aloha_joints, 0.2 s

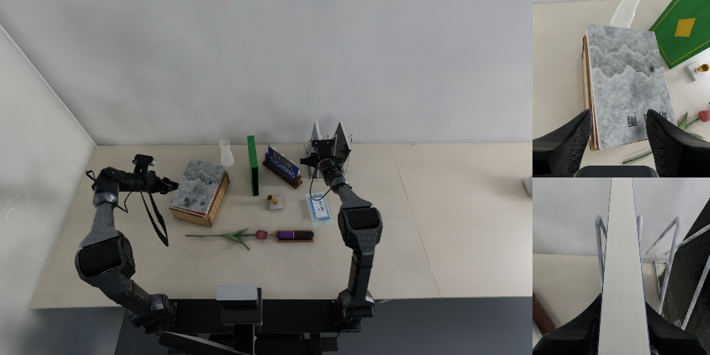R joints 5 120 -82 -17 2 20, 577 -256 128, 80 3 -60, 3 -100 -1, 27. L joints 19 99 -75 -42 62 57, 398 301 203, 41 -47 -78, -40 -86 30, 55. Camera -100 -24 1043, 53 -2 -85, -2 -100 1
[0.333, 1.724, -1.306, -0.738, 1.083, 0.999, 0.55, 0.081, 2.103, -1.429, -0.292, 0.036, 0.349, 0.27]

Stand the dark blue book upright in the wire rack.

[0.333, 1.724, -1.306, -0.738, 1.083, 0.999, 0.56, 0.082, 2.090, -1.412, -0.320, 0.045, 0.376, 0.28]
